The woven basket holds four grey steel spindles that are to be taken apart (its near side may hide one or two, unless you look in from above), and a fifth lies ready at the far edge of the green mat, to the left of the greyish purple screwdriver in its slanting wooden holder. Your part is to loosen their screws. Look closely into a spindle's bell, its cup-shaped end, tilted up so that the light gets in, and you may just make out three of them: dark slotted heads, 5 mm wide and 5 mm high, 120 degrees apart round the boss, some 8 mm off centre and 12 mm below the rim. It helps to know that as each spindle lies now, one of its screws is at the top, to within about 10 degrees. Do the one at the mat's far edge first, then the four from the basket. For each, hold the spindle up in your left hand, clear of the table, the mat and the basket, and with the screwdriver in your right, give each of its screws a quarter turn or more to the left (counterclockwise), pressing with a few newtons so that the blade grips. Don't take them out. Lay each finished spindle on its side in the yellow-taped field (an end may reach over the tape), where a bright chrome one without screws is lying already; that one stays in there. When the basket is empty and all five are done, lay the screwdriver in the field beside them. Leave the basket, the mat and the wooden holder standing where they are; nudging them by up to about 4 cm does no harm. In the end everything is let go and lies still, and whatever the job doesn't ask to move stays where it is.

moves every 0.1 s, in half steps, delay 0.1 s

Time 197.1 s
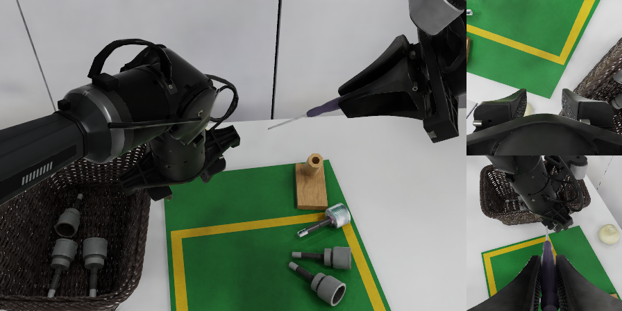C545 R527570337424563517518494598010 L484616354497593535409512459047

R482528554496520485491 L444470516505518513500
R477526562500522486491 L440472514502518514500
R468528569502526484491 L432474511500518516500
R457530576502528482491 L422474510500522520500
R469522577507528487491 L439478507500518516500
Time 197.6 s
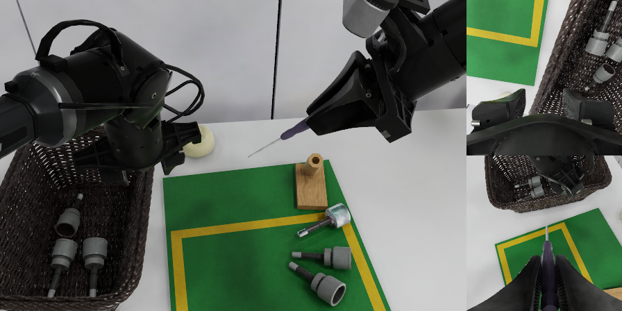C545 R519577337434575507520508598010 L469612357490593535404500472047

R463518584513532489491 L435478503498518516500
R450516587517532490491 L430480500496518518500
R442516590519534490491 L426480498494520519500
R452510589523532494491 L440480499496516516500
R454504588526530499491 L448482498494514513500
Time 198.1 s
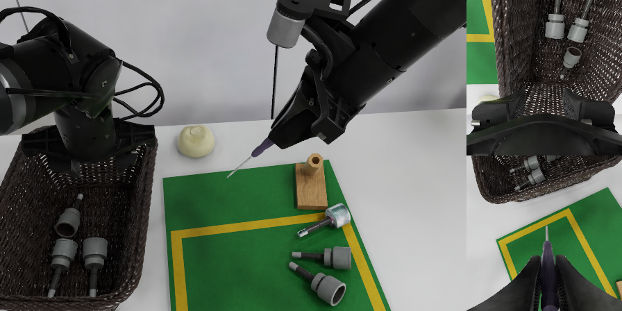C545 R512582340444583506527512595010 L456611357484593532402489482047

R453498583528526503491 L456484497495512511500
R451494581530524505491 L460486496495512510500
R453492579529524507491 L466486496497510508500
R459490578529522507491 L472486497499510506500
R461488576529522509491 L478484498499508506500
